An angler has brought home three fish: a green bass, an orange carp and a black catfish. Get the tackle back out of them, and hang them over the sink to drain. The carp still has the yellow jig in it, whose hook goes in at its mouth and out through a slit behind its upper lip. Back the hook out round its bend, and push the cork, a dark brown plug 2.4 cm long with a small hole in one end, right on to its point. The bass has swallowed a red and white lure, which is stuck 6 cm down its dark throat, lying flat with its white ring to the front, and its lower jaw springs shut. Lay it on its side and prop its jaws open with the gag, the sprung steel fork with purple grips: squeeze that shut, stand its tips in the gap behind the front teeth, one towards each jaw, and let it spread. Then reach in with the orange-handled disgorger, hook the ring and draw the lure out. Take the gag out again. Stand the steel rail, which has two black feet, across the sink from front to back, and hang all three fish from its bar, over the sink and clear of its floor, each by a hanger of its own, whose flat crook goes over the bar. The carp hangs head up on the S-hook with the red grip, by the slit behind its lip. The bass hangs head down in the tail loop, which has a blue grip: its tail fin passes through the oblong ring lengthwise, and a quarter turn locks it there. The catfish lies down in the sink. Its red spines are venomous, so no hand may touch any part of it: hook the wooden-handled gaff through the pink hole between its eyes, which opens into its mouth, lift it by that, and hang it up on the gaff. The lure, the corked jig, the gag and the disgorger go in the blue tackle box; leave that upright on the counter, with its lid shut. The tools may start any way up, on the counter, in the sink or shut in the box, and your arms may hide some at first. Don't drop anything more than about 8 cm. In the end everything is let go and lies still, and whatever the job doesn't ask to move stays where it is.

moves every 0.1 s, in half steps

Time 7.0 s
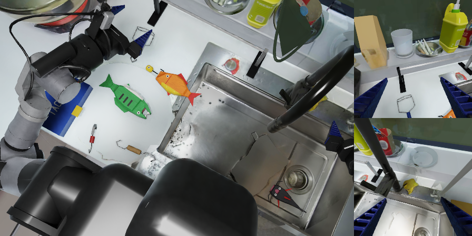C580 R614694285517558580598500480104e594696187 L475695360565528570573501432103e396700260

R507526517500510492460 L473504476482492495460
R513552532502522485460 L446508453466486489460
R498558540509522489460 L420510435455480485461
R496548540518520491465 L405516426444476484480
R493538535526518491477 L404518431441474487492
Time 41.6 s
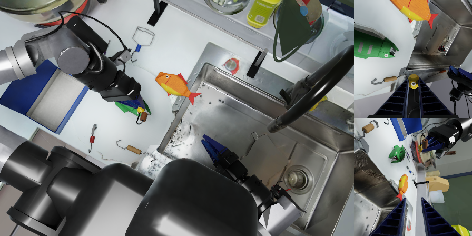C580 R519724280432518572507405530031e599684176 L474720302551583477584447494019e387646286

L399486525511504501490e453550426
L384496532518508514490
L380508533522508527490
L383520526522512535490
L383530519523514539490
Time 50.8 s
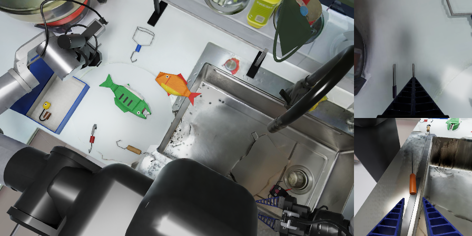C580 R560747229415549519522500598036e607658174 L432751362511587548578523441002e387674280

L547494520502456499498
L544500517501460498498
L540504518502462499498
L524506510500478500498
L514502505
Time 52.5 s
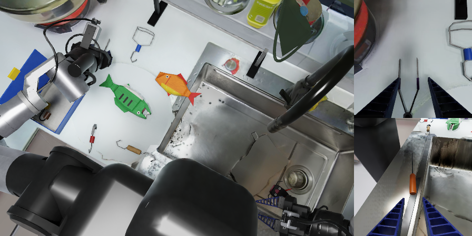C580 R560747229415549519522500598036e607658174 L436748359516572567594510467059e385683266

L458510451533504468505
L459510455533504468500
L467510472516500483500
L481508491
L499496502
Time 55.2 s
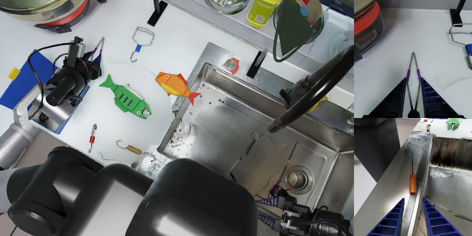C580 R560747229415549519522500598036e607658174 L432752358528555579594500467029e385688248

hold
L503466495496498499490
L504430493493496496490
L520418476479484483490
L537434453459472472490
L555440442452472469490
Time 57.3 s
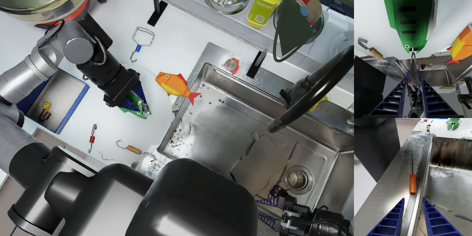C580 R560747229415549519522500598036e607658174 L475729304546581465560501580029e393677288

L501498502
hold
L501502502
L498506501499502498490
L498516501
L498524501
L500528500
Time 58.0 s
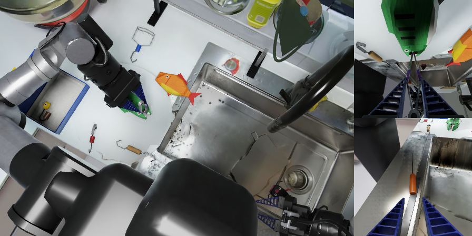C580 R560747229415549519522500598036e607658174 L475732304546581464561500579029e394679287

L501528502
L501526502
L501522502
L500514500
L500506500500500500509
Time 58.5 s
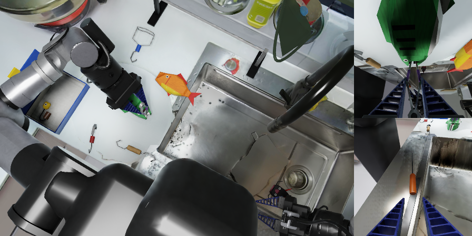C580 R560747229415549519522500598036e607658174 L475738304546581464561500579029e395682287

L500502500500502500500
L503502503500506500514
L506500507502508499500
L506500509502508499500
L506502509500510500500
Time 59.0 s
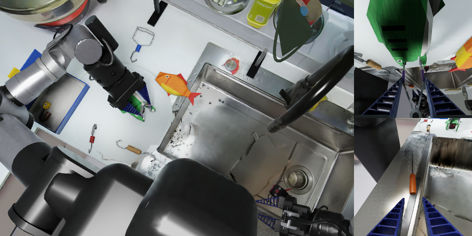C580 R560747229415549519522500598036e607658174 L476739304544581461566500575044e397682289

L509502510500508500500
L509502512500508500500
L506500509500506500508
L505502509502504499508
L501500504502502499515e500488508
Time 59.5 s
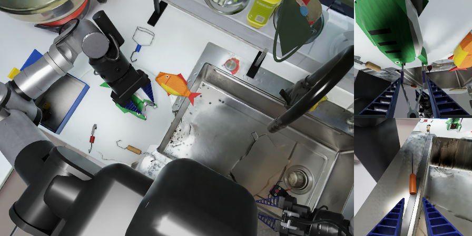C580 R560747229415549519522500598036e607658174 L478739306542581458571500571054e401683292

L501500502500500500512e498488507
L501500502501500502507
hold
hold
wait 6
R486508502
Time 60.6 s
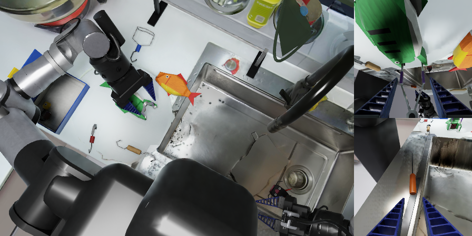C580 R560747229415549519522500598036e607658174 L478739306541581458571500571064e401682293

R472516505
R466516503
R469514502
R476512502
R480510501
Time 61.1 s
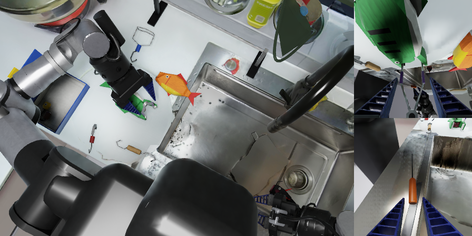C580 R553751231415549519522500598036e607661175 L478739306541581459571500571064e401682293

R486506502
R488504501
R488506501
R488506501
R490506501
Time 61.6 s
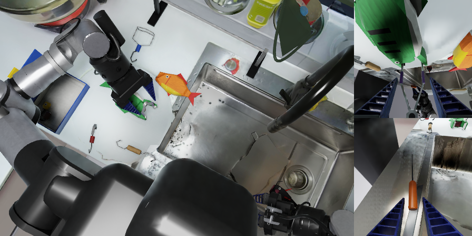C580 R550752231415549519522500598036e607663175 L478739306541581459571500571064e401682293

R490504501
R492504500
R494502500500498500464
R498500499500500500464
R498500499501500502479
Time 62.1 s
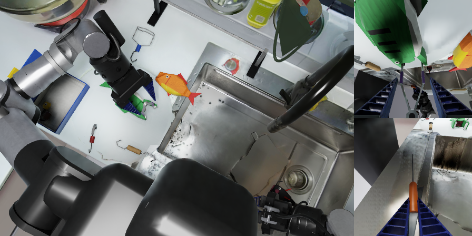C580 R549753231415548519522500598016e606664175 L478739306541581459571500571064e401682293

R499500498500500500485
R500500500498500501485
R502500499498500501485
hold
hold
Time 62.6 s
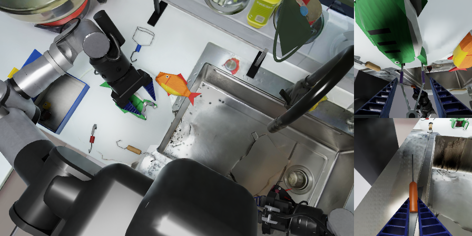C580 R549753231414548519522500598016e607664175 L478739306541581459571500571064e400682293

hold
hold
R493478504500504500490 L489486507500488500520
R487456512498506501490 L481472514500474500520
R465466532493516498490 L467486515508480506510
R446486554493526496490 L460504513518488512500
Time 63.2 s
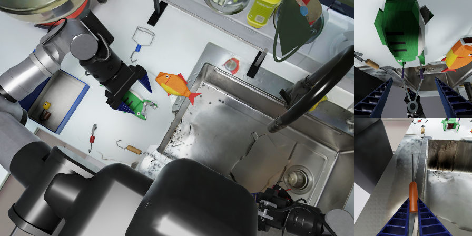C580 R544748237417550526532504595016e607659175 L473736309544584468561498580083e395677290

R435492557495522497490 L461520511521498515500
R435494557495516495490 L462530506521506517500
R436492561498512492490 L480520501511506509500
R436490563501508489490 L494506493
R439490564504506491490 L499502496
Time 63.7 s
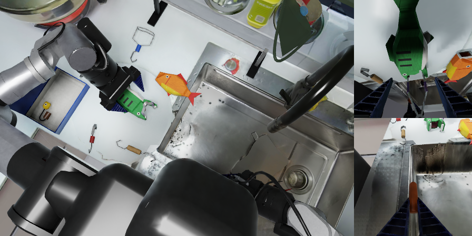C580 R529747253426558535546504589016e609664184 L468740311536591478562494578083e391674287

R439490566507504494490
R444496567508510500490
R442498570512516505490
R437502573511522511490
R439504581511528518490e445632474
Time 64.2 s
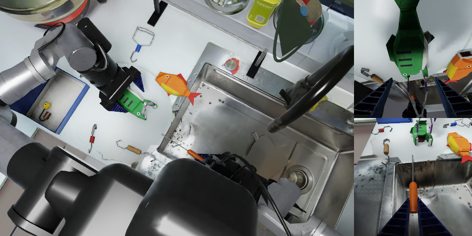C580 R515748270430553549557499582016e606677194 L468740311536591477562494578083e391674287

R456506560508520512490
R471508537502510506490
R485500521
R498498507
hold
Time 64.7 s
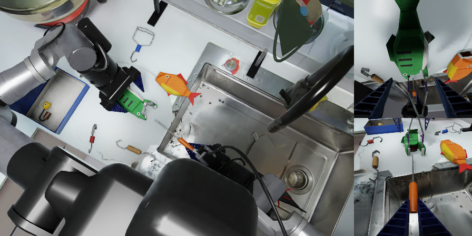C580 R509749277431548554562500578016e599691193 L468740311536590477563495578083e391674287

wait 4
R498502507 L498528501497498503500
R493502512 L498556499493498506500
R488500516 L499546498495498504500
R488500516502498501490 L500526500497500503500
R481500520 L501514504
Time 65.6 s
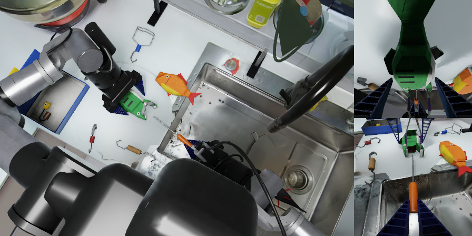C580 R507749280431548554562500578016e597693195 L467749310533591474562500579083e394678288

R471500522 L501510502
R467498524 L501504502500500500474
R469498525 L501502502500500500474
R469498525 L501500502500500500486
R469498525 L500500500500500500492
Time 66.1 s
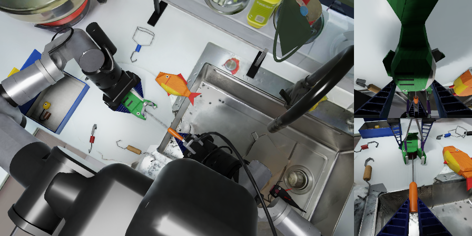C580 R500749285431548554562500579016e592699200 L468750310533591474562500578065e394679288

R469498525 L501500502500500500492
R469498525 L501500502502500499492
R469498525
R469498525e465526518
R480498518e474520509
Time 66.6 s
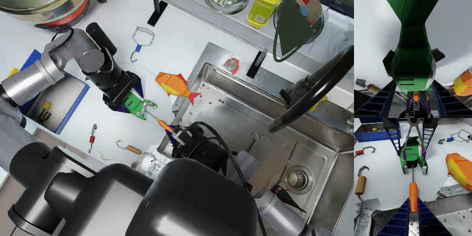C580 R492749292431548554562500579016e585705206 L468750311533591474562500578065e394679288

R488498509
R493502504
R494506502
R494506502
R494508500
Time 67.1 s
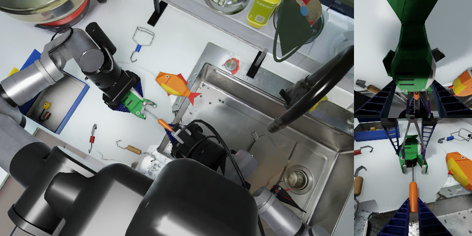C580 R492751293431548554562500578016e583706206 L467750311533591475562499578065e394679288

R495504497
R498500494
R502498493
R504498493
R504500493
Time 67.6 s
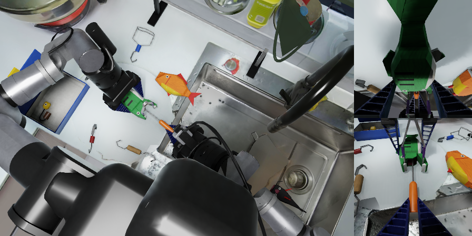C580 R493751292431548554562500578016e584706205 L468750311533591474562499578065e394679288

R504500491
R512500484
R519498480
R523500479
R523498477
